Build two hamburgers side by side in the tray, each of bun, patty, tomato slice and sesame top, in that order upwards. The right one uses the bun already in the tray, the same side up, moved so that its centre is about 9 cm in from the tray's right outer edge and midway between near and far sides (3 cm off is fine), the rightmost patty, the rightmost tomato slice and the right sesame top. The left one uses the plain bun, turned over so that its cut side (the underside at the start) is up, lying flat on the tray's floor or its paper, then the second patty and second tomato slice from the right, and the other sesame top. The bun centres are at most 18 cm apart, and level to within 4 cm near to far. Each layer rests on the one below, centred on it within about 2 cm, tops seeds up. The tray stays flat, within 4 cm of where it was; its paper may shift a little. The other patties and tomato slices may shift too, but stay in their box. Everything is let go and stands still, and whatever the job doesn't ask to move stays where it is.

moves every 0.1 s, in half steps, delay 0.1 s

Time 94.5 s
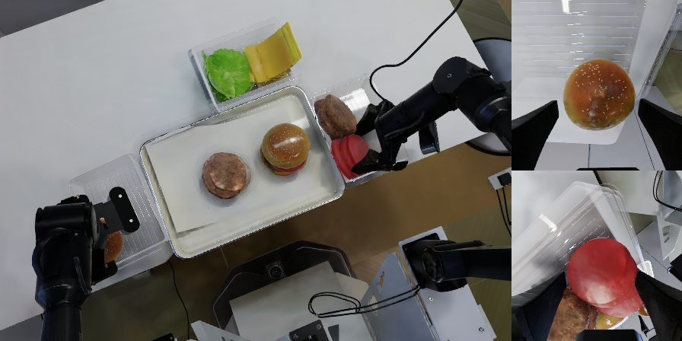C579 R549680290453584473484462409089 L421673244472595486545500411099

R503508497496506499500 L497512497493496498500
R503508497496506499500 L497508500
R503508497496506499500 L499504501
R503508497496506499500
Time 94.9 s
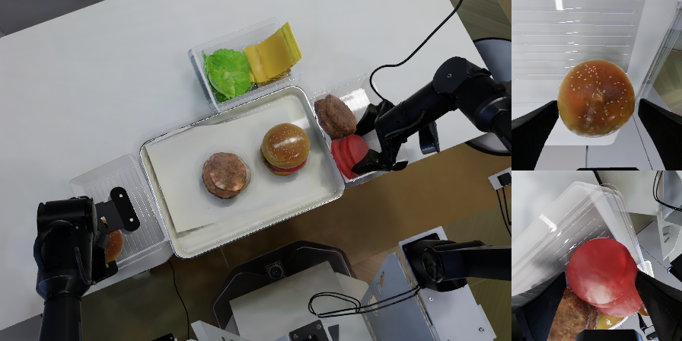C579 R549680290453584473484462409089 L421675244473595483546497411099

R503508497496506499500
R503508497496506499500
R503508497496506499500
R503508497496506499500
R503508497496506499500
R503508497496506499500
R503508497496506499500
R503508497496506499478 L499502501500500500469
R503508497496506499478 L499502501500500500469
R503506500496506499487 L499500504500500500482
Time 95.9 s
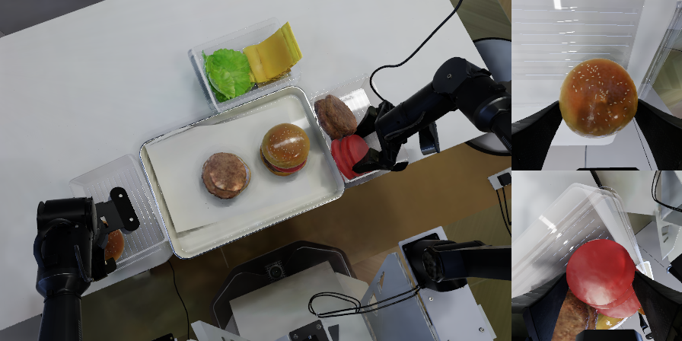C579 R549680290453584472484461410081 L421675243473595482546496411085

R500506500499504499487 L500500503501500499484
R501506499499504499487 L500500503501500499484
R501506499 L500500503500500500484
R503506500
R503506500
R503506500
R501506499
R501506499
R501506499
R503506500
R503506500
R501504499501506499490
R501502501506508497490
R501488501513512496490
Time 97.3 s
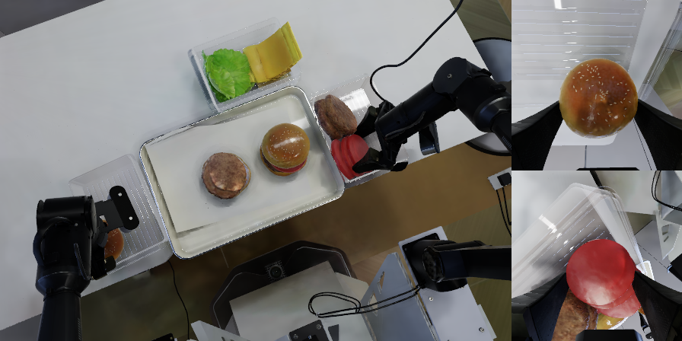C579 R549680290452583473483461410081 L421675244473595482546496412085

R503474503517514495490
R503446506526516495490
R500420506533518496490
R491406506540510495490
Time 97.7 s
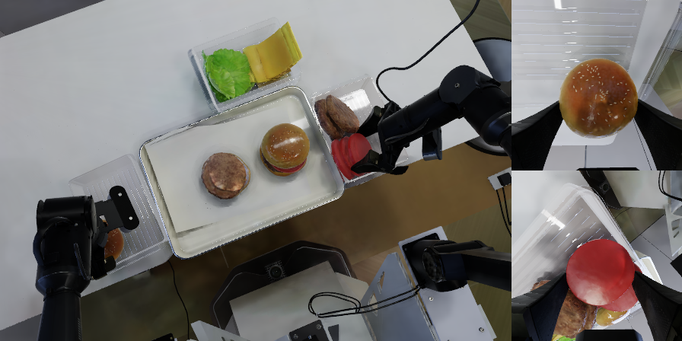C579 R549674290452587485474470408081 L421675244473595482546496412085

R484406504541500494490
R473428501536482491490
R462446501531468489490
R453462498528460489490
